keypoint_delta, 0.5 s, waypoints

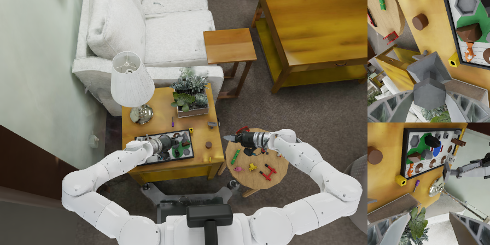R 216 1185 445, -79 54 28, -61 -74 -29, 49. L -39 1251 460, 65 60 47, -75 63 22, 31. Camera 1433, -1 92 40, 100 1 0

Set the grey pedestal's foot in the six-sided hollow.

R447548520430426482490374509 L531506503576391510529387500
